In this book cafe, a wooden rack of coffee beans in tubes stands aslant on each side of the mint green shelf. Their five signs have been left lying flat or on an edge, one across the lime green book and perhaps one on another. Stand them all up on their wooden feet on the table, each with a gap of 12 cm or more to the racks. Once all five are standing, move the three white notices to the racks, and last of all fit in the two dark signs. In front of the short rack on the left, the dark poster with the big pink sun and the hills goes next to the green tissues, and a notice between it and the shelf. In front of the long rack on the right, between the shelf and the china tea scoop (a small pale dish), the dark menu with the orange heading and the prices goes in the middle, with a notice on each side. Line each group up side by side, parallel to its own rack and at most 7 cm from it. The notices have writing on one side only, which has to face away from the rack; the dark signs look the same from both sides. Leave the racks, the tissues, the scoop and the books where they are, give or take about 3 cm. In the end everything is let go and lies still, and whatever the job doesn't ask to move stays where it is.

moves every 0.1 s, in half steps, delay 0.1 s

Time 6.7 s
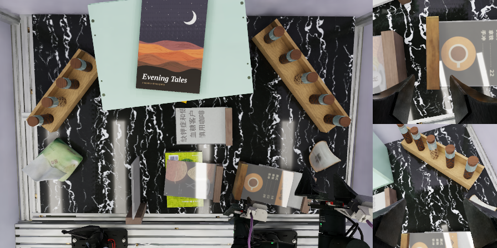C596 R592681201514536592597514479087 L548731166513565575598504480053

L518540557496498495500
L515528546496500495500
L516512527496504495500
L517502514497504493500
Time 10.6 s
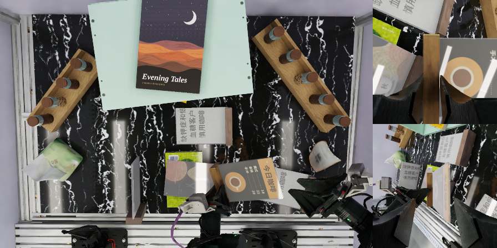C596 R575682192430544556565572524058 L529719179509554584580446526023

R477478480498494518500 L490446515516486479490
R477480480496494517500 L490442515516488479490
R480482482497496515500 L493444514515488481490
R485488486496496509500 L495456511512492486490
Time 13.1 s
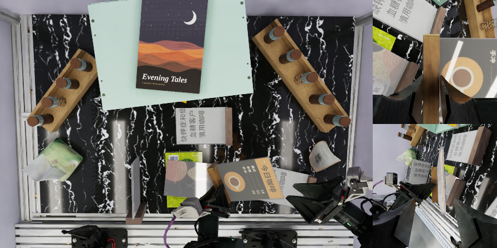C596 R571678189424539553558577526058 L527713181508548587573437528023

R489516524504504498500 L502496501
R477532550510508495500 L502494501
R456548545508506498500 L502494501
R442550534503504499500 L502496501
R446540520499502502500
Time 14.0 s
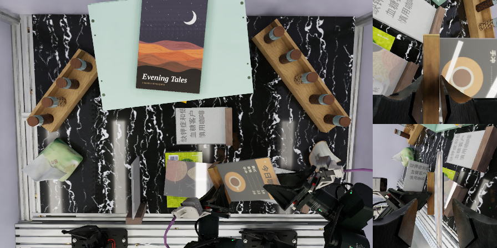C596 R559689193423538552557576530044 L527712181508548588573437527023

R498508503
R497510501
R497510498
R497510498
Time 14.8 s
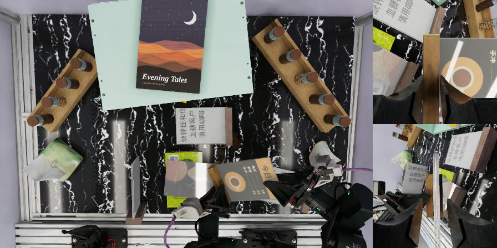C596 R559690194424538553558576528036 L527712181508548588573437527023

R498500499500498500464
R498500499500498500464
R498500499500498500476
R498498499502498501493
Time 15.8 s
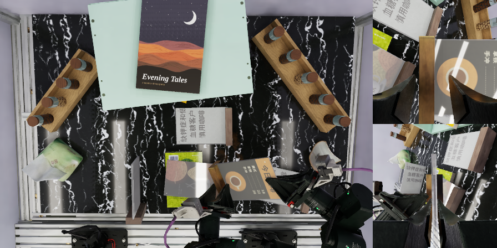C596 R559691194425539553560575528007 L529711182509547588571435527051

R509504501508494484493 L465520465491498518500
R514502507511492476493 L466520435485506523500
R522488521518488469493 L461506410472518527500
R526472536524486463493 L456492395461530527500
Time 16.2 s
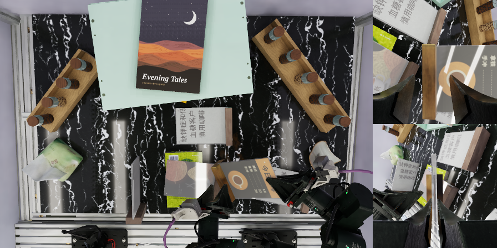C596 R560692194427543553565568534007 L527712179507549587573438529052

R530466541528486461493 L434486411448536528500
R529468540528486461493 L411488435440536530500
R528476538525486462493 L395504453434540535500
R528484538522486462493 L383520467430542540500
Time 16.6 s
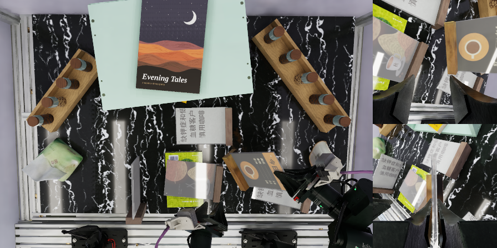C596 R564688200432549554573549547007 L521704170516564576580447529052

R527492539522486462493 L380532464428546541490
R527496539522486462493 L381532455427548538490
R523502541522486462493 L380530450427550536493
R521502545522486462493 L378524449427552531500
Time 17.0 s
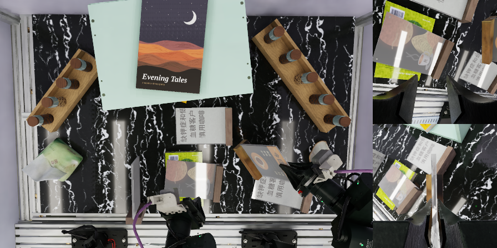C596 R567688205437555554576531558007 L505704173514583554589465530043

R517510547521486464493 L375520449426552528500
R514514548523486465493 L375518447426552526500
R510516547523486469493 L376518448425550523500
R506516549524486470493 L379524447424550522500
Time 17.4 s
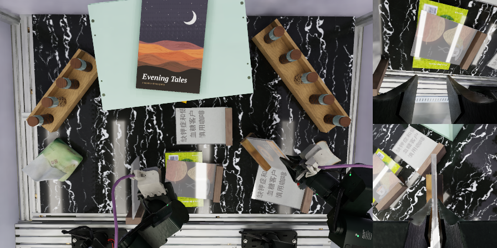C596 R568693209441562552574516566007 L487703175512595529596481523043

R504520545520490477493 L381536451422548521500
R503530540517492482493 L383538452421546518500
R505536525509498489493 L397542464425534513500
R507538514504500493493 L409542474430524509500
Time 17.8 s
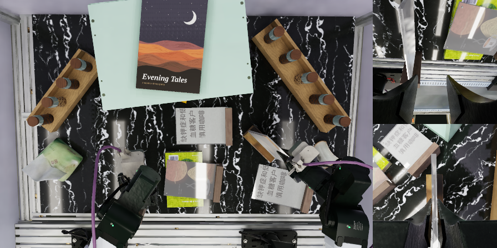C596 R567697212443564551570505572007 L469707177504600502599495511043

R509522515505502496493 L443530470445516504500
R510504518507502497493 L473516461457512500500
R509494523509502497493 L496500452469510496500
R509492523509502497493 L503494452474508495500
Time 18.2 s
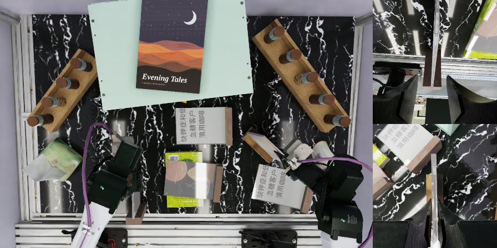C596 R567702211443566549569506572007 L459712179500599486600501507043

R507492522509502497493 L505496453473504497500
R508492520507502497493 L505496453475504498500
R508494517507502497493 L504498457477502499500
R506494513 L502500468481502500500
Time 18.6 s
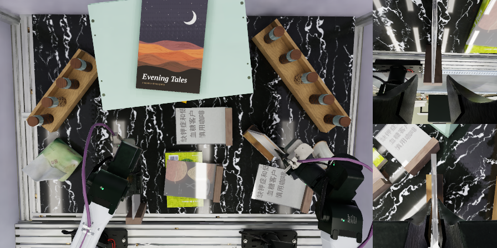C596 R567702212443565551569504572007 L459711178501598483600500505043

R505490510 L501502477486500500500
R503490507 L500504486492500502500
R502492504 L497504493
R501492503 L498504496
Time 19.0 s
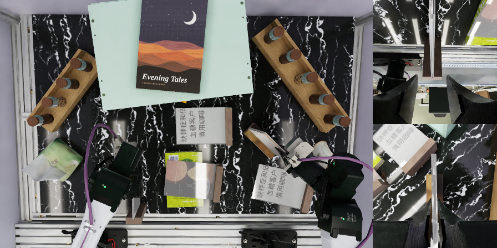C596 R568702214444565552570503572007 L460711174502597475600499504043

R501492503 L498504499
R502494501 L498504499
R500496500
hold
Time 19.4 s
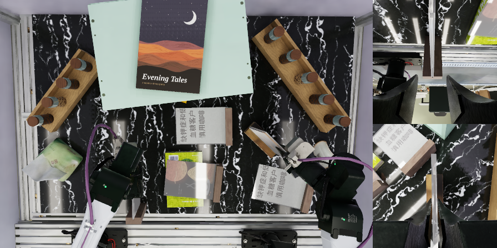C596 R568701214444565552570502572007 L460711173501597474600500504043

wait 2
L498500503
L498500503
hold
R501504503502500501493 L506526506506500499500
R501508506504500501493 L513552506507502497500
R501516506 L512566496506502499500
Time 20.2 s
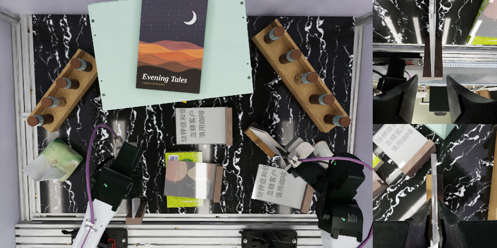C596 R568701214444564553570502572007 L460713173501596473600500504043

R501526503 L512564493507502497500
R499536494 L505552492506500499500
R498538492497500501493 L502540489504498498500
R498534492 L502518497507498497500
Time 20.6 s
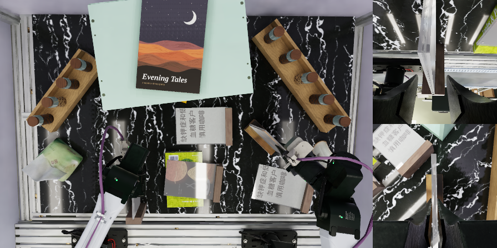C596 R568703215445564554570500572007 L460724169499595470600502501043

R498528492497500501493 L505504503507498497500
R500522493497500501535 L506494509509498497476
R500518493497500501535 L506490509509496497476
R500516493497500501531 L506490506508496496482
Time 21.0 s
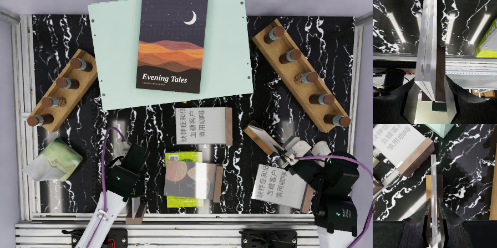C596 R568706215445564553570501572010 L459726168498595469600502501036

R499520487494500501500 L504490505507496497500
R498522484492500502500 L504490505507498497500
R498522482490500501500 L503492502
R498522482490500501500
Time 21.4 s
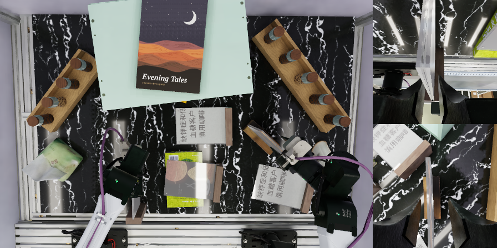C596 R568705216445563555570499572041 L460725169500596473600501502019

R497518483492500502500
R499514487492500502500
R499508490
R499502494
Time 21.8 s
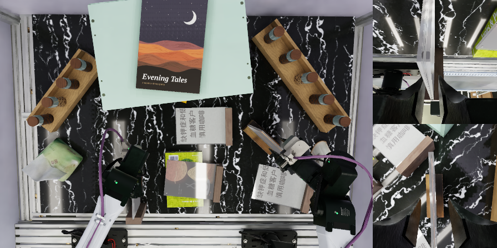C596 R568707215445564553570501572041 L460725169500596473600501502019

hold
hold
hold
hold
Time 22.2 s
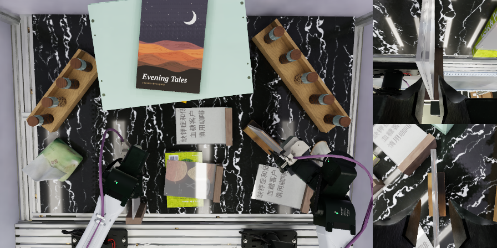C596 R568708214444565552570502572041 L460725169500596473600501502019

R501496503
R499496504
R499496504
R499496504
R499496504
R501496503 L500500500500500500482
L500502500500500500482
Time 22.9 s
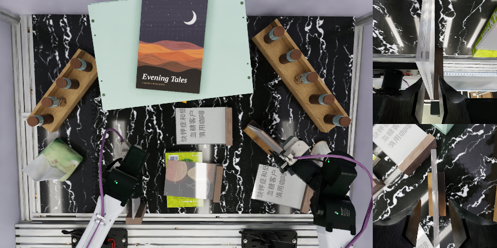C596 R568708214444565552570502572041 L460725169500596473600501502014

L500502500500500500490
L500502500500500500495
R494508487494498501500 L494498491493500503495
R491514473489496502500 L490494482490500505495
R502490463489496502500 L490472482490500505495
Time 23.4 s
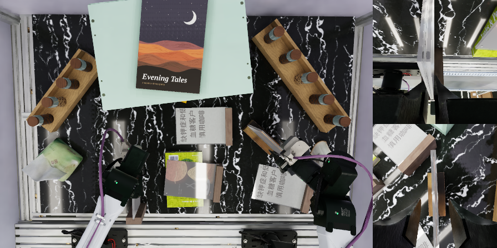C596 R568708213444565552570503572041 L460725169500596473600500502006

R514464457492496502500 L489452481490500505495
R530438458493502500500 L494436491494504501495
R539422459493510500500 L499424502499510497495
R532414454493518496500 L502416525520518484495
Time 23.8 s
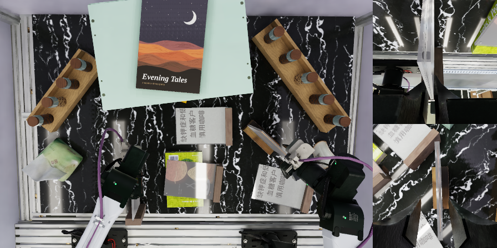C596 R570703210444567549570507571041 L461721170500596474600500502006

R521414449493524493500 L503408543535526475495
R499442447489528491500 L500416550548532467495
R487470446483534489500 L502422556558536462495
R472504448478536490510 L500438562562536460495
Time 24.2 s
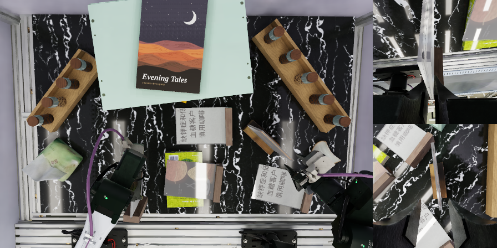C596 R573690206450567555576504564041 L462711176508599490599491491006

R467524452474538492510 L503450569563538458495
R470542454472542491508 L506464571562540460495
R472550458472544491500 L512470577565542459495
R471552460475544491500 L516470582569542457495
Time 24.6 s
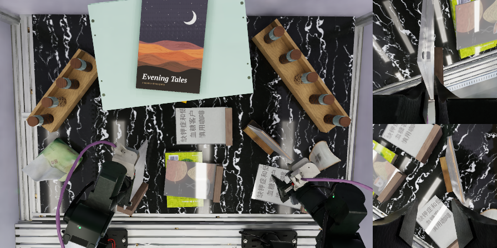C596 R566691199458574552583508555051 L461705183525596515594480473006

R471550464481546490500 L520466587575544456495
R471548467483546489500 L520460590580544454495
R471546471487546491500 L522456594585546455495
R472546474488546490500 L521458592586546456495
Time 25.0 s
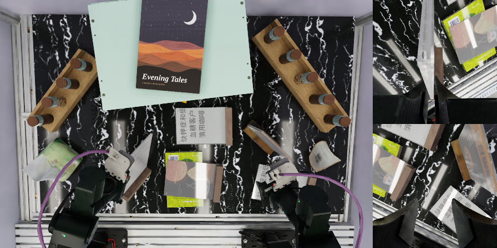C596 R558698191468583546590511542051 L460705190543584532585474453006

R470550473489546491500 L520458590587546459495
R468550472489544491500 L519460584587544462495
R470552473492544490500 L517458580588544464495
R472548477494544491500 L514458574587542466495
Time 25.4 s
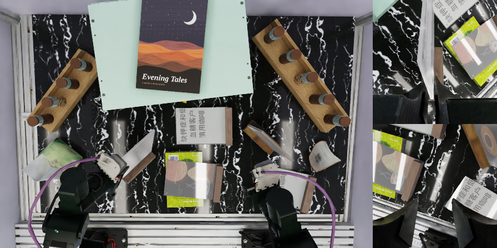C596 R550705184476588541595512529051 L459709197560566544573476436006

R472550477494544491500 L513456568587542469495
R472552477494544491500 L510458561586540470495
R472556477492546490500 L507460555581538474495
R470564473490550489500 L503484547569532478495
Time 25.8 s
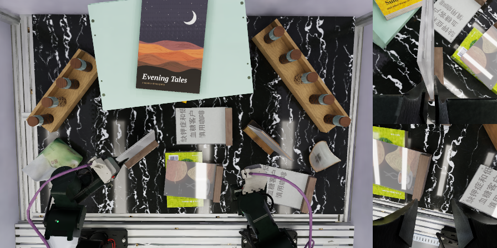C596 R543710179483590539598511517051 L458712202571549550564484425006

R466568468490554489500 L495508540554526483495
R462578456489542483500 L498522525539520487495
R460584445488530478500 L502522516527518491495
R479564462494520480500 L507496514526516493495
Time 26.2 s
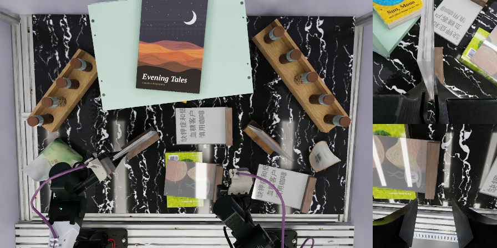C596 R534720171492595531600508500051 L457721205578536551558490419006

R501542484501518484500 L508474517528514494495
R518520505508518488500 L506466516528512494495
R524512511509514489500 L506468513525512495495
R524512511509510489500 L505470510523512494495
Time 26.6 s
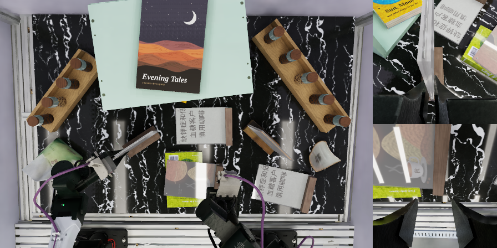C596 R529725166497596527600504497051 L457723206579535550556491418006

R524512511509508489500 L505472510522512495495
R522510510508508491500 L503474509520510494495
R513504509507504493500 L503480507517508497495
R507498507505502496500 L503486507511506498495
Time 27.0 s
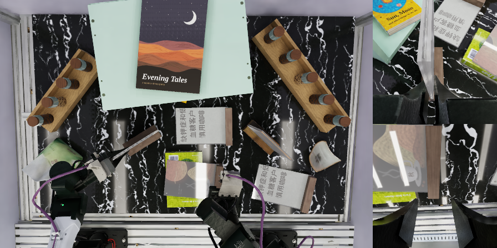C596 R531727166501596529600501494051 L457721206581531550554494416006

R501496506 L502492504507502500495
R501496503 L501496503
hold
hold
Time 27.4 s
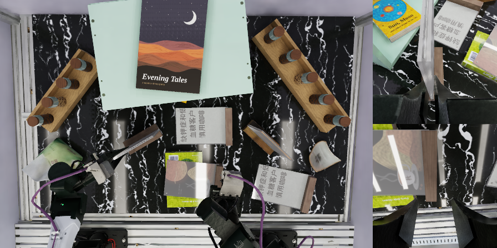C596 R533727167504595531600499492051 L458719207583527549551499414006

hold
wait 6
R483518518504498505500 L498508503502498501495
R471540536510498507500 L498516506
R476562540508498505500 L498522506
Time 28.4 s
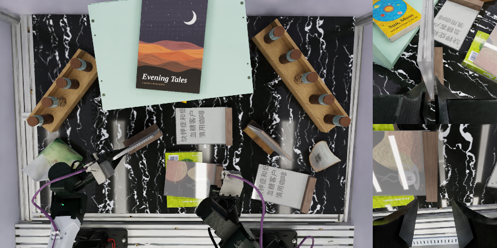C596 R532727168502595532600500492051 L458719207583527549551499414006

R488582533503498499500 L499526509
R508582520497500493500 L499528509
R514572512496500492500 L500528507
R511548505497500493500 L498526506
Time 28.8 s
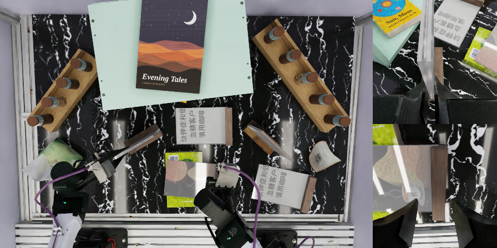C596 R530735172502594533600501491051 L458723207583527549552498414006

R509534501 L499524504502500501495
R507524500498498496483 L501516506500500500537
R508522498498498496483 L500510507502500501537
R510522495498498496487 L501508506500500500532
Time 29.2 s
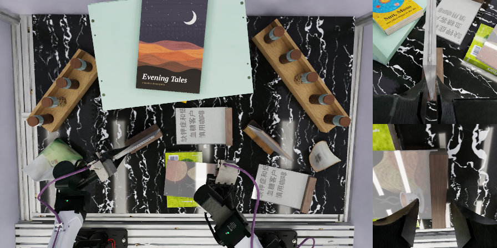C596 R530738173502594533600501491047 L458725206583527549552498414010

R509522494496498495500 L502514501
R509520494496498495500 L501518498493500500500
R505512496 L501518498493500500500
R504504498 L501518496491500499500
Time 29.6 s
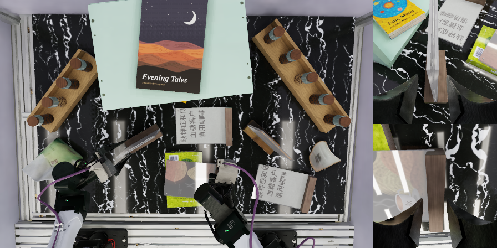C596 R531740173503595532600499492035 L457724208583526550552501414042

L499514497493500500500
L499508497
L501504498
hold
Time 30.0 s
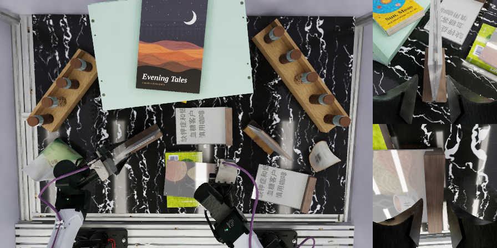C596 R531741173504595532600499492035 L457726207583527550552499414042

hold
hold
hold
L499498502
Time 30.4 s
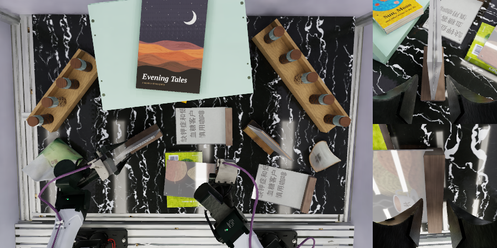C596 R531741173504595532600499492035 L458727207583528549552498414042

L499496504
L499496504
L499496504
R500500500500500500465 L499496504
R500500500500500500465 L498496503
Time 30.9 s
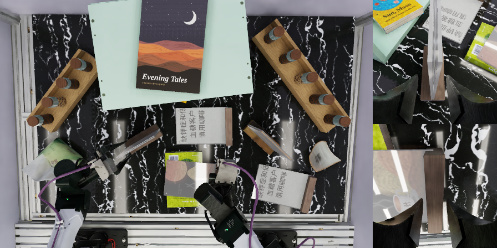C596 R531741173504595532600499492029 L458727207583528549552498414042

R500500500500500500477
R500500500502500501477
R499500497499500502477 L503508488496502499500
R497502493497498501490 L505516477488506500500
R497488493497498508490 L494500470489506498500
R497476493497498512490 L481482464492506497500
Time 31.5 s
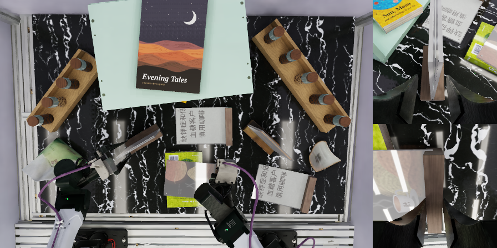C596 R531741173504595532600499492023 L458728206583529548551496414042

R497464493498498518490 L471460464497506498500
R492452495500498522490 L460440469504504498500
R484448499501498524490 L464438467504506498500
R481448500502496525490 L468448458499506494500
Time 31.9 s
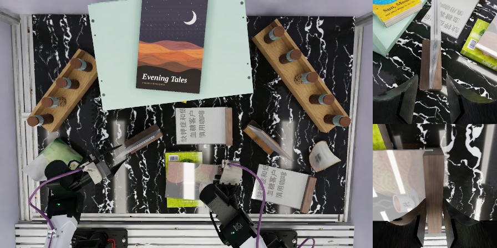C596 R533737172500595531600503491023 L452723203582530548552495415042

R479448503501498527490 L472452451493504493500
R475444505505500529490 L474450449489504491500
R467438514510504533490 L478440450484500487516
R457434522515508536490 L481436452480500487516
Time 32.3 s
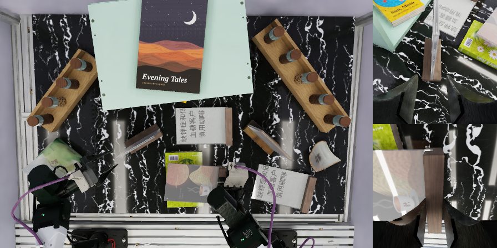C596 R533733172493594532599511490023 L447717200582530549553494415042

R443428537523516541490 L491434448469496482511
R430420552531524547490 L498432448459494478500
R405414565541530553490 L511422454447490475500
R391408572548534558490 L522412459439490472500
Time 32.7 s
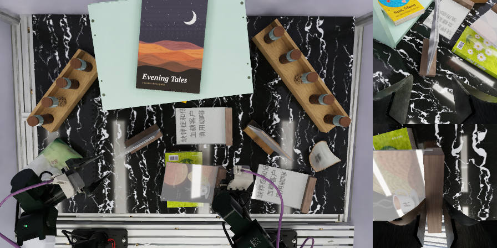C596 R531727174485591538597521486023 L443707197581532549555486418058

R377412570553534558490 L532408466433488471500
R374412568554536559490 L541416467427488469500
R374414568554538559490 L549430470420488469500
R375414566554538559490 L551440474416488471500
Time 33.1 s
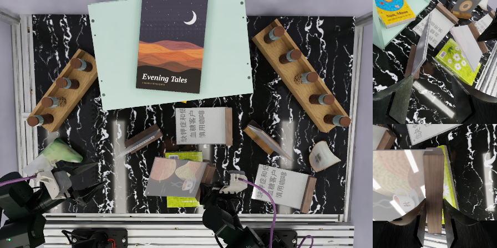C596 R519721180476580555590540481023 L444691196582533546556465425058

R379436553544532550490 L547442483430490478500
R389456535535524542490 L543442492446494484500
R418460527525518535490 L529464493463494488500
R442452527521514530490 L515484491474494492500
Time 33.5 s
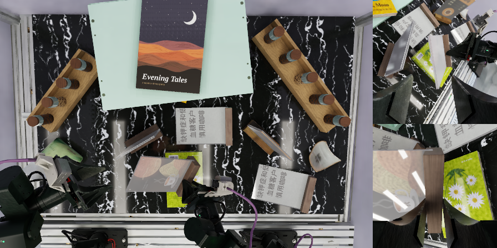C596 R503719183473565571582554481023 L452679196585537538552440440058

R460444531519512529490 L506504487479494496500
R468444531517510528490 L503506488483496496500
R467448524514508526490 L504506491488498497500
R469450522512508525490 L503504492489498498500
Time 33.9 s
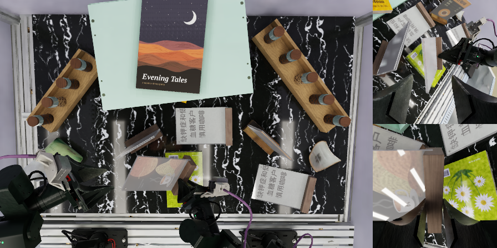C596 R501719184473562573579558481023 L453678195585537537552435445058

R472456520512506522490 L502504494491498499500
R475460517511504519490 L502504497494500498500
R476466511509502515490 L501504498
R481474507506500509490
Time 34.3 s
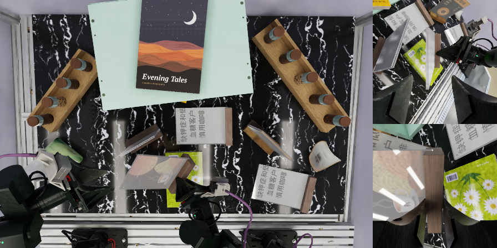C596 R499716186471558576575563480023 L453678195585538536552433448058

R487484501504498505490
R492490502
R497496501
hold
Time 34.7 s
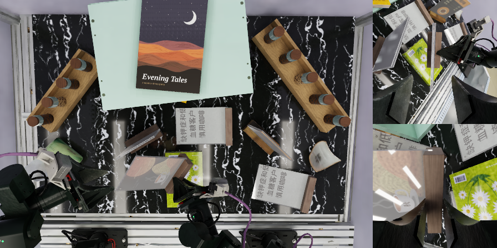C596 R497713186469555578572567482023 L453678195585538536552432448058

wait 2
L521506519507496500500
L541512536514494500500
L557526533513494499500
L561528523512494500500
